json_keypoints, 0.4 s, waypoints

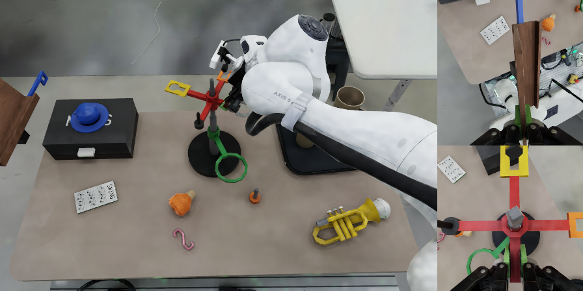R 573 -31 292, 19 47 -86, 93 -38 0, 15. L 435 502 471, -30 -39 -87, -9 -90 44, 6. Camera -1 -8 982, 54 0 -84, -2 -100 -1
{"right": {"points": [550.7, -86.9, 395.8, 556.8, -24.3, 292.1, 589.3, -37.5, 292.0]}, "left": {"points": [471.1, 548.9, 575.3, 433.4, 490.3, 476.8, 435.9, 513.7, 465.4]}}

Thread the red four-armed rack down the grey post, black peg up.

{"right": {"points": [551.2, -86.8, 369.3, 564.2, -27.0, 265.6, 582.8, -34.5, 265.5]}, "left": {"points": [471.1, 548.8, 575.4, 433.6, 492.9, 475.6, 435.5, 510.8, 466.9]}}
